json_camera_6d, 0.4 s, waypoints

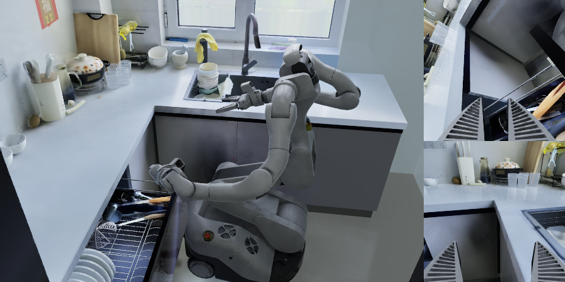R 47 -192 2150, -91 16 39, 26 -52 81, 119. L -257 144 1798, -35 0 94, 61 76 23, 39. Base. Camera 1109, 0 -83 -56
{"right": {"position": [0.047, -0.192, 2.150], "rotation": [-0.333, -0.837, -0.434, 0.263, -0.525, 0.810], "gripper": 0.119}, "left": {"position": [-0.257, 0.144, 1.798], "rotation": [0.715, -0.647, 0.266, 0.606, 0.763, 0.225], "gripper": 0.039}, "base": [0.000, 0.000, 0.000]}

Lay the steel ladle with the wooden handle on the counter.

{"right": {"position": [0.047, -0.192, 2.150], "rotation": [-0.334, -0.837, -0.434, 0.263, -0.524, 0.810], "gripper": 0.119}, "left": {"position": [-0.276, 0.189, 1.804], "rotation": [0.885, -0.308, 0.349, 0.379, 0.913, -0.155], "gripper": 0.039}, "base": [0.000, 0.000, 0.000]}
